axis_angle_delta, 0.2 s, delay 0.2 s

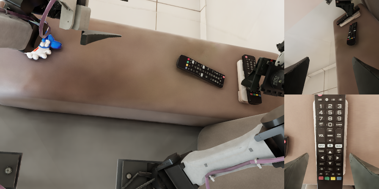R 302 -532 213, 54 2 -84, -2 -100 -4, 72. L 341 -58 368, -8 -99 8, -81 2 -58, 75. Camera 11 15 868, 29 -25 -92, 5 -96 27

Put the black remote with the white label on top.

right position: 0.1 0.0 6.0; rotation: -0.44 0.10 -0.89 1.6; gripper: 7.2
left position: 0.0 0.0 0.0; rotation: -0.11 0.90 -0.42 0.1; gripper: 7.4
